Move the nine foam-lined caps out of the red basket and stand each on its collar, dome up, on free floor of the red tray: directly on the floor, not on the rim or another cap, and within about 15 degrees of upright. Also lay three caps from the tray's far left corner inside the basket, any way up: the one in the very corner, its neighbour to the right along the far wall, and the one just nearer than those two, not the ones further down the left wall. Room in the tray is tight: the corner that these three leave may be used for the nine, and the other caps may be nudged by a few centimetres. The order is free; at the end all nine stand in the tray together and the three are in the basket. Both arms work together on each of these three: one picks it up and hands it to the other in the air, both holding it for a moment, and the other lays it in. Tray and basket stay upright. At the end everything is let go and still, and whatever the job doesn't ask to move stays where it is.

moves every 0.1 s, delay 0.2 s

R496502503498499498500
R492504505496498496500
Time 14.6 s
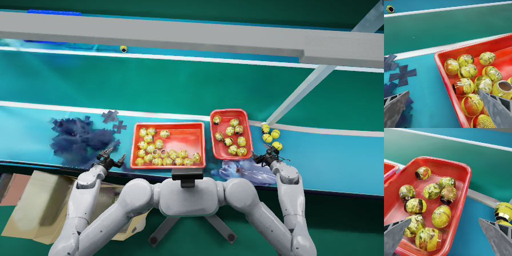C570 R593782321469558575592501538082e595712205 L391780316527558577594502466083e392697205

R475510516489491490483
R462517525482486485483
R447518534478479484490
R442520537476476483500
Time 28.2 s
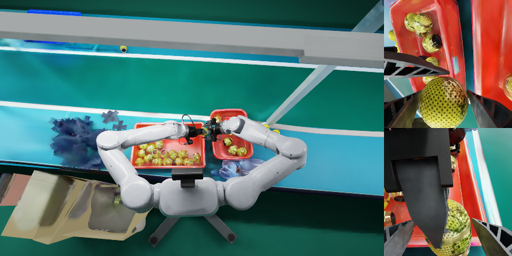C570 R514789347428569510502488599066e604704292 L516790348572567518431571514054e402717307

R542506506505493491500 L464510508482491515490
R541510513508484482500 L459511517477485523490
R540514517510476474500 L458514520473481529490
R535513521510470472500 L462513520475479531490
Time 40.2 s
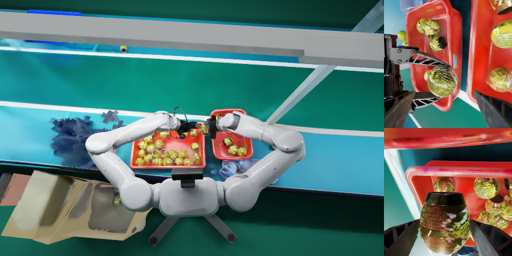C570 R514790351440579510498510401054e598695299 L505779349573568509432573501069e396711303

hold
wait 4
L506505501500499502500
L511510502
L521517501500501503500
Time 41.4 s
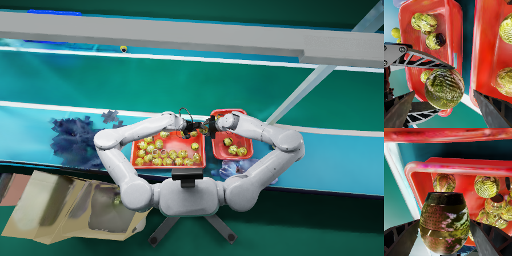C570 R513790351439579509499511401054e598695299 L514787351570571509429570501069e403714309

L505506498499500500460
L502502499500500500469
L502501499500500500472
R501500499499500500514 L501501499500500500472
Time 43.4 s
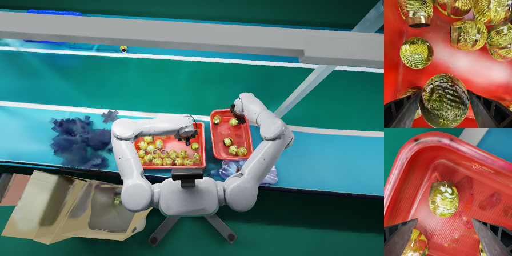C570 R569803373499600501545501411066e585692311 L488803340500600500402500479054e421707319

R503501499
R502501499
R502501499
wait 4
R500505501500498500500 L500505500
R500510502500497500500 L500510500500500501490
R498519503500496500500 L500520500501500502490
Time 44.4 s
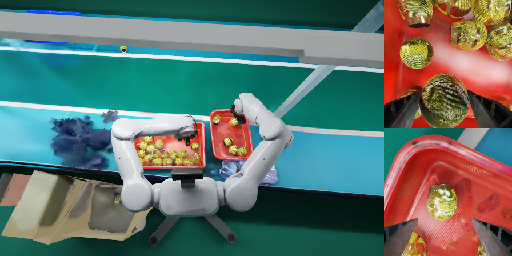C570 R570804373500600500546500411066e584693312 L488803340500600501402500480054e421708319

R497526504500495500500 L500528500501500503490
R497531502499496500500 L500532498
R498531500 L500532499
R498525499 L499525499
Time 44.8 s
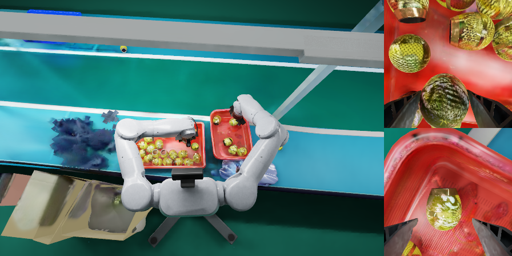C570 R570813374500600500551500414066e581698314 L488813341497600502402497480054e424711320

R498518499 L499519499
R498509500500499501460 L500510500500500500514
R498504500500500501460 L500506499500500500511
R499501501501500500472 L501502500500500500509
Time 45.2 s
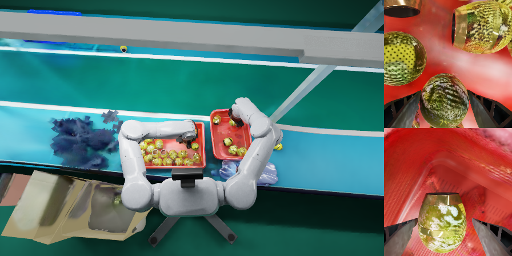C570 R570821374500600500552500414054e579703316 L488820340496600502402497480055e427716320

R499501501501500500472
R498489500500500501472 L500493500
R498477500 L499486500
R486460497501503506490 L505469503501500498500
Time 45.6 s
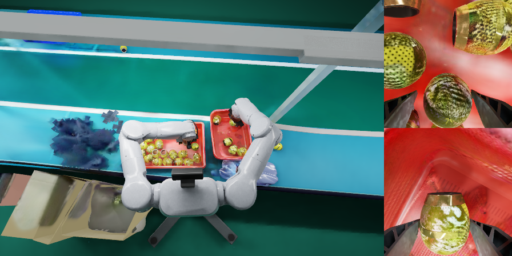C570 R569820374500600500552500415054e580701315 L488820340496600502402496481064e427715320

R474451493502505511490 L508457506501500497500
R457447486503508518490 L515449510504502490500
R445447482503510523490 L519449511507504483500
R440457479502510525490e526484472 L519449510509505480506
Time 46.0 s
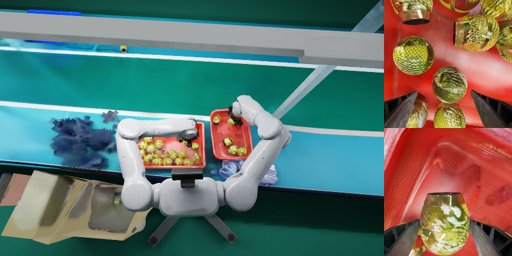C570 R559804370486599501546507411054e586693310 L492805341502600504402503482064e422709319

R440467480502510525490e521493476 L518449510510505478506
R441483477500509525490 L518453510510506477500
R441493476499509525490 L517458510511505478500
R445499475497508523490 L516474509511504480500
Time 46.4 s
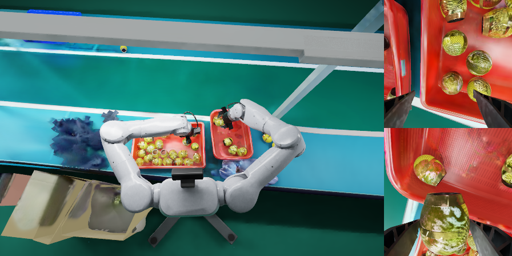C570 R534790362453588508527523406054e595689301 L500786345534593515407535493069e409704313

R448500475496506522490 L515487507510504480500
R465500484498504515490 L508498502505503487500
R482501490498502508490 L501503500502501494500
R493499497499501504490 L501501500501501497500
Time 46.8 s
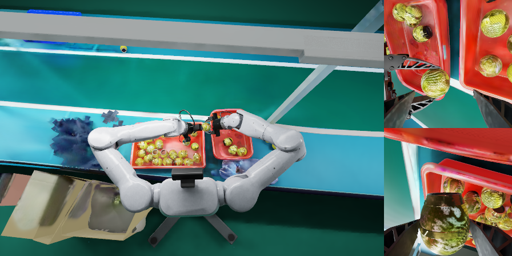C570 R514790353431572510511525404054e598695299 L507778349557578525419558505069e400705307

R497499499
R499498501
R499498501
R499498501
